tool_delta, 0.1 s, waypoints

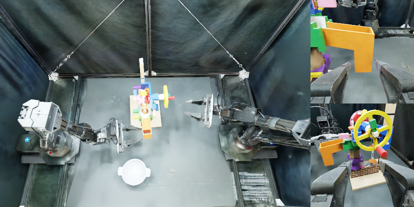R 163 822 368, -98 2 18, 18 -2 98, 44. L -60 914 265, 99 3 11, 11 -1 -99, 40. Camera 1043, 1 90 43, 100 -2 0

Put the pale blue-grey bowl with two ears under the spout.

R501501501500500500501 L504501493500500499499
